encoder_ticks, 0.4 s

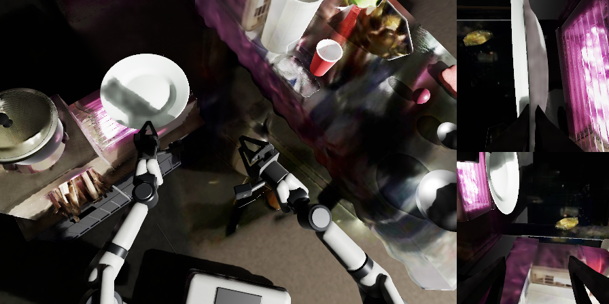R joints -76 25 -50 -96 -11 4 -21, 602 153 499, 59 79 -16, 10 12 99, 58. L joints 44 127 60 -100 32 25 2, 667 452 334, 94 27 -19, -18 -5 -98, 3. Torso joints 199. Base. Camera 321 200 1212, 34 -2 -94, 19 -98 9
1188,2335,1480,955,1926,2094,1808,58,2544,3492,2728,916,2417,2337,2070,3,199,0,0,2048

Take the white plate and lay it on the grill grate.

1188,2335,1480,955,1926,2094,1808,58,2647,3640,2754,1052,2552,2431,2149,0,199,0,0,2048
